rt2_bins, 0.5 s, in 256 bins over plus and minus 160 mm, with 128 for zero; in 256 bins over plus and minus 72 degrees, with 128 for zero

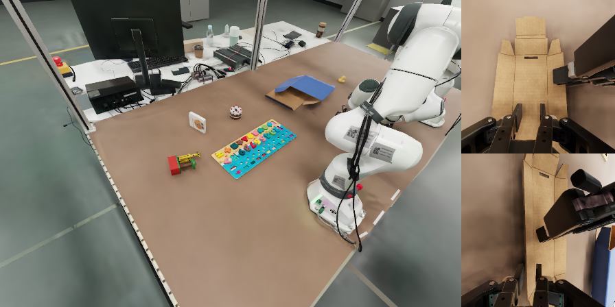R 158 -28 24, 69 14 -71, 69 15 71, 22. L 199 33 17, 9 -41 -91, -98 -21 0, 29. Camera -58 1153 752, 48 -46 -75, -63 -77 8

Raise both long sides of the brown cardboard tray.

0 141 131 128 128 128 128 190 128 128 128 128 128 128 173
